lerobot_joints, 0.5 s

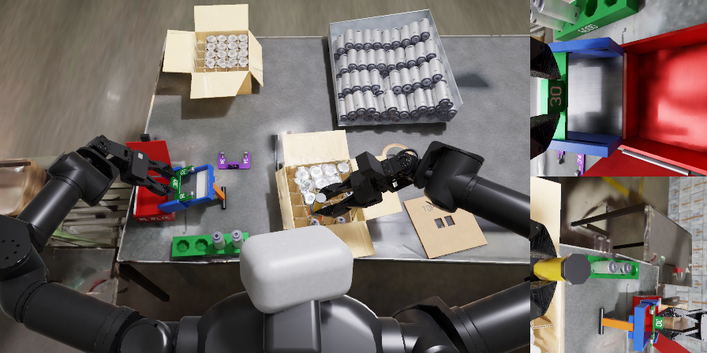R joints 49 -113 -40 -121 -65 5 48, 353 -94 224, -11 77 -62, 99 14 0, 22. L joints 85 108 73 -85 -138 -3 66, 467 318 127, 4 -60 -80, 100 6 0, 36. Camera -38 29 1153, 46 2 -89, 1 -100 -1
{"right_j1.pos": 49.0, "right_j2.pos": -113.4, "right_j3.pos": -40.3, "right_j4.pos": -120.6, "right_j5.pos": -65.2, "right_j6.pos": 4.7, "right_j7.pos": 47.5, "right_grip.pos": 24, "left_j1.pos": 85.2, "left_j2.pos": 107.8, "left_j3.pos": 72.7, "left_j4.pos": -85.0, "left_j5.pos": -137.8, "left_j6.pos": -3.5, "left_j7.pos": 66.0, "left_grip.pos": 39}

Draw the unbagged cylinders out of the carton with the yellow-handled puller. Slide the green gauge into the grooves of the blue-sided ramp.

{"right_j1.pos": 49.0, "right_j2.pos": -113.4, "right_j3.pos": -40.3, "right_j4.pos": -120.6, "right_j5.pos": -65.2, "right_j6.pos": 4.7, "right_j7.pos": 47.5, "right_grip.pos": 0, "left_j1.pos": 86.0, "left_j2.pos": 107.7, "left_j3.pos": 72.4, "left_j4.pos": -82.7, "left_j5.pos": -138.2, "left_j6.pos": -1.2, "left_j7.pos": 66.9, "left_grip.pos": 0}
